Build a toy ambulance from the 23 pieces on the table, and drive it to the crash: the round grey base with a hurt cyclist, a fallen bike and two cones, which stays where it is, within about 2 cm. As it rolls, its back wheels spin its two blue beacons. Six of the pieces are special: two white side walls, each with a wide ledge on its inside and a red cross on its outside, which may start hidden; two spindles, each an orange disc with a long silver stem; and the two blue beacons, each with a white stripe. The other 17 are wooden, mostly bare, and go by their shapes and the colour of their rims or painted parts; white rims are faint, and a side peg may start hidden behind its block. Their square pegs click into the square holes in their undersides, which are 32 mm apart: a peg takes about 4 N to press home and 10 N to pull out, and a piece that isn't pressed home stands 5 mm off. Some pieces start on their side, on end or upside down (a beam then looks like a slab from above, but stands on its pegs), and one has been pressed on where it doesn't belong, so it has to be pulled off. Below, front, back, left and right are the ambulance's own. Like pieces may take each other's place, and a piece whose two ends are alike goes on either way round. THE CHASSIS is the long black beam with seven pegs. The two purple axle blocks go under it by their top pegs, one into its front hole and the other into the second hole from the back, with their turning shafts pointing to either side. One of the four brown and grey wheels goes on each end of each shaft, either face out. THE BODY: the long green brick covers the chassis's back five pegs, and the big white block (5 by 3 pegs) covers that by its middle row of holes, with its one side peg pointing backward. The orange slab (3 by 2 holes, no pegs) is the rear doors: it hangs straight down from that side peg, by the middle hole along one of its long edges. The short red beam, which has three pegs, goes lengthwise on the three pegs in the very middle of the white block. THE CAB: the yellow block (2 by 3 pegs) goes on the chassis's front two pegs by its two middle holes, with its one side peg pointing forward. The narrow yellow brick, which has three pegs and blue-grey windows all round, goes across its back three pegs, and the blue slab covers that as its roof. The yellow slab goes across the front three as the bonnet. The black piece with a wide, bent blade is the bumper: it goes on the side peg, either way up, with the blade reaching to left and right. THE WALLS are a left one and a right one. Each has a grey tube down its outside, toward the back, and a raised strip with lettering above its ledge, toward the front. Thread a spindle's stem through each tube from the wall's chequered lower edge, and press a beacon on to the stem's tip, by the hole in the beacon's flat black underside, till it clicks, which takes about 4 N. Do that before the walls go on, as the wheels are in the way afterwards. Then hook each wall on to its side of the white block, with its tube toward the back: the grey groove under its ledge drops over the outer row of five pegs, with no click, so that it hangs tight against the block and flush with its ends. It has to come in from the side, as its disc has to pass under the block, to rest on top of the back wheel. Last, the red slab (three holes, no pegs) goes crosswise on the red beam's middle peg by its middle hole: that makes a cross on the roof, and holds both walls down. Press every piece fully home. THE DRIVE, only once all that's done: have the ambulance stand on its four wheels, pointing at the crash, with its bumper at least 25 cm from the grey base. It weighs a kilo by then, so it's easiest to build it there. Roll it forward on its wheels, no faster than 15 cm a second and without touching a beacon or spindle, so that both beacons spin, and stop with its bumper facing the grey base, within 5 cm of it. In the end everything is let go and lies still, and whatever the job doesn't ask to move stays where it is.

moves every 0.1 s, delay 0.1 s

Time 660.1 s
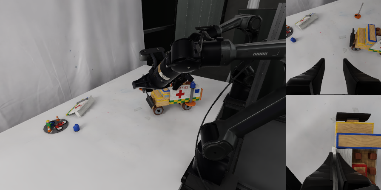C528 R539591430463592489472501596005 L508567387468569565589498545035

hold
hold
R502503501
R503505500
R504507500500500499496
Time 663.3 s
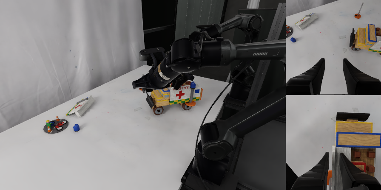C528 R539587430462592488472501596018 L508567387468569565589498545035

R488479538500513501508
R484492543501515501508
R482499543501515502500
R486501530501511501500
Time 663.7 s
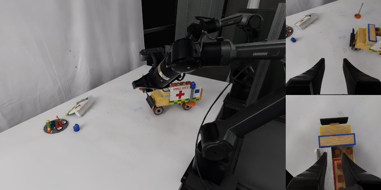C528 R535582443460591494486500599026 L508567387468569565589498545035

R484503530500511502500
R481504533500512502500
R477504539500514503500
R482503530500511502500
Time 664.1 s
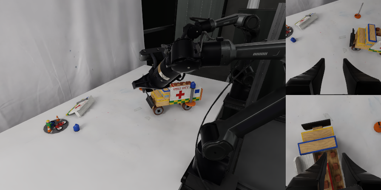C528 R530584453458591500499499600026 L508567387468569565589498545035

R482502530500511502500
R481502533500512503500
R478503539501514503500
R483502530501511503500
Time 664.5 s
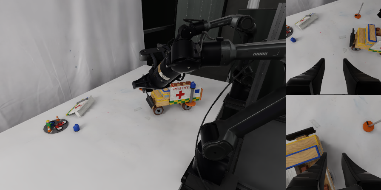C528 R526585462457590505510499599026 L508567387468569565589498545035

R483503531500511502500
R481503534500512503500
R478503540500514503500
R483502531501511502500
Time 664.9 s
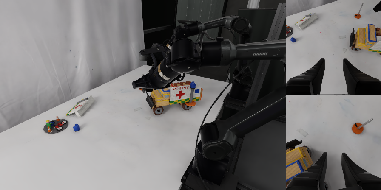C528 R521587472456589511523499597026 L508567387468569565589498545035

R483502531501511502500
R482503534500512502500
R479504541500514503500
R485504532500511502500
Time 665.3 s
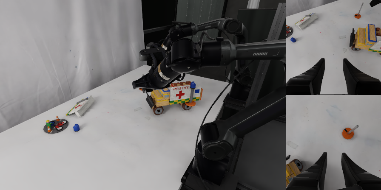C528 R514588484456588518537499593026 L508567387468569565589498545035

R485504531500511502500
R484503532501511502500
R484503534501512502500
R487504532500511501500
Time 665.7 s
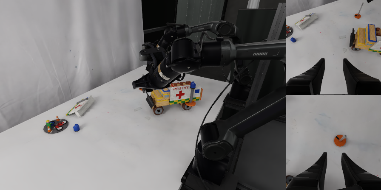C528 R509589494456586524547499588026 L508567387468569565589498545035

R491509523500508500500
R494512516500505499500
R496514510500504499500
R495511508
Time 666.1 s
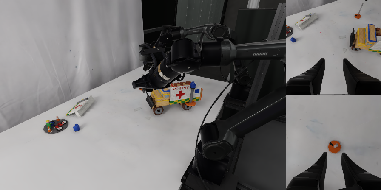C528 R507593500458587527553499585026 L508567387468569565589498545035

R495508508
R495507507
R495506507
R495507507
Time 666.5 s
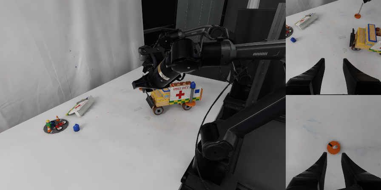C528 R506596501459587527553499585026 L508567387468569565589498545035

R496507507500502501500
R497504506
R498502505
R498501504
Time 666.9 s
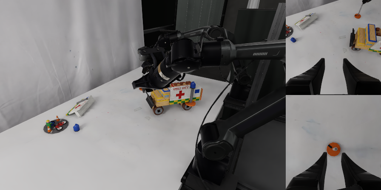C528 R505597501458587528554499584026 L508567387468569565589498545035

R499501504
R499500503
R499499502
R499498501
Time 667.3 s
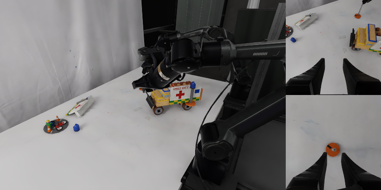C528 R505598502459587528555499584026 L508567387468569565589498545035

hold
hold
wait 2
R498510501
R495519502
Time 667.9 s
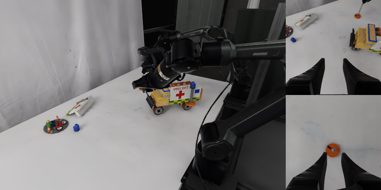C528 R504598503458586528555500584026 L508567387468569565589498545035

R494527504
R495531505
R498524503
R499521502
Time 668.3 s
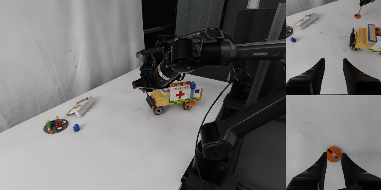C528 R502605504457586528555500584026 L508567387468569565589498545035

R500519502
R500519502
R501518502
R501516501
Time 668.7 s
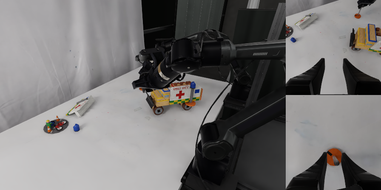C528 R500610505457586528555500584026 L508567387468569565589498545035

R502514501
R502514501
R502514501
R502514501
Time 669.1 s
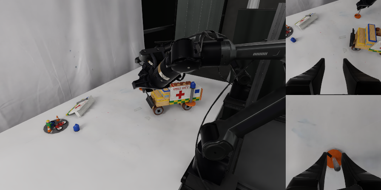C528 R500613505457586528555500584026 L508567387468569565589498545035

R502511500
R503509499
R504506499
R503504499
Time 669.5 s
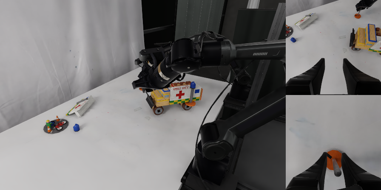C528 R500614506457586528555500583026 L508567387468569565589498545035

R503504499
R504504499
R503504499
R503503499
hold
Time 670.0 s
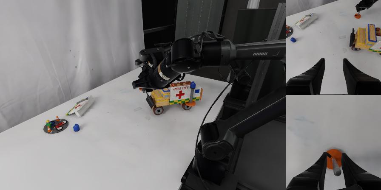C528 R500615505458586528555499583026 L508567387468569565589498545035

hold
hold
R499499500500500501474
R499499500500500501474
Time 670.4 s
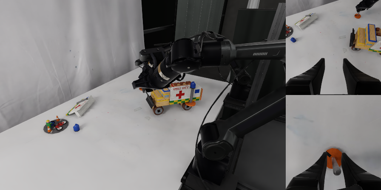C528 R501616505459587528555499583019 L508567387468569565589498545035

R500499500500500501487
R500499500500500500494
R500499500500500500494
R500499500500500500494
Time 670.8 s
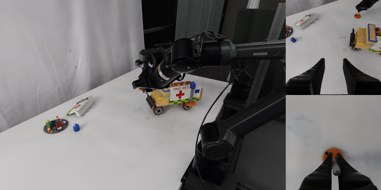C528 R501616505458586528555500583007 L508567387468569565589498545035

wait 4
R500487500
R501475500
R509469489500497500494
R515467478500493501494
R516475475500492501494
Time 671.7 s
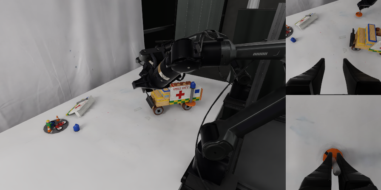C528 R503608505458586528554499584007 L508567387468569565589498545035

R521486470499491500494
R524492466499490500494
R527494465499489500494
R528494465499489501494
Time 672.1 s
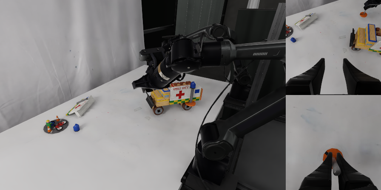C528 R511605497457587524547499588007 L508567387468569565589498545035

R527496468499490501494
R524497472499491502494
R519498477500493502494
R511504484500495502494
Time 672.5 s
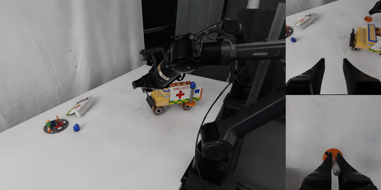C528 R521604488455587519538499592007 L508567387468569565589498545035

R504508489499497501494
R500511493
R499510495
R499511495
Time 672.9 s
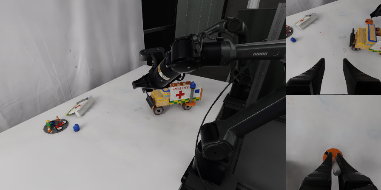C528 R523605485453587518535500593007 L508567387468569565589498545035

R500513495500498500494
R500514496
R500514496
R499511496
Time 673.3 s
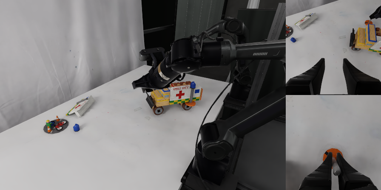C528 R523608485453587517535500594007 L508567387468569565589498545035

R499508496
R499506496
R499505496
R499505496
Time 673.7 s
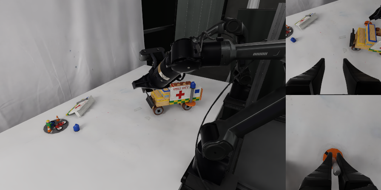C528 R523609485453586517535500594007 L508567387468569565589498545035

R499505496
R499504497
R500502498
hold
hold
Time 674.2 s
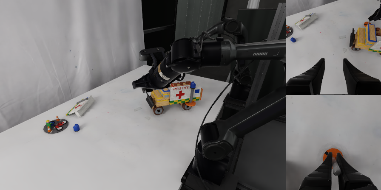C528 R523610484453587517534500594007 L508567387468569565589498545035

hold
hold
R500504501500499500494
R500508501
R501510502501498500494
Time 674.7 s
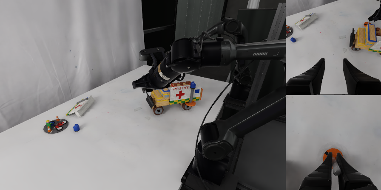C528 R523611484453587517534500594007 L508567387468569565589498545035

R501511502
R501510503501498500494
R500509504
R501509504500498501494
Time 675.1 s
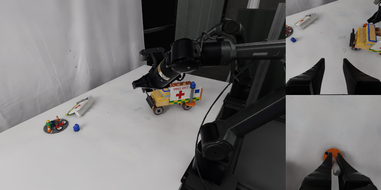C528 R524614483452586516531500595007 L508567387468569565589498545035

R501506505
R501503504
R500501504
R501501503
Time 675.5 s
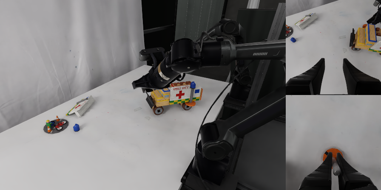C528 R524616484451586515529499596007 L508567387468569565589498545035

R501501503
R501501503
R501501503
hold
hold
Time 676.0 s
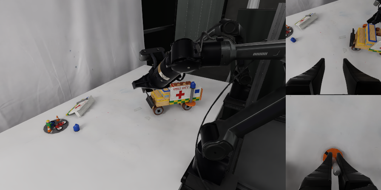C528 R524616484451586516530500595007 L508567387468569565589498545035

hold
hold
R500500500500500499520
R500500500500500499520
R500500500500500499514
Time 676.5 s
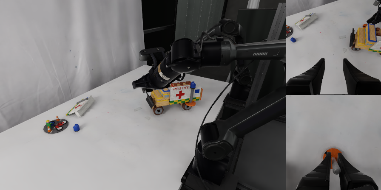C528 R524616484451586515530500596024 L508567387468569565589498545035

hold
hold
hold
R499498500
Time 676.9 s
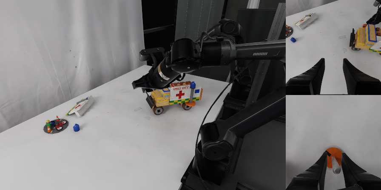C528 R524616485452587515530499595026 L508567387468569565589498545035

R501486497 L489497506504495497490
R504474495500500502500 L478494511507489493490
R508461494 L470491514510485492495
R509453493 L467491515511484491500
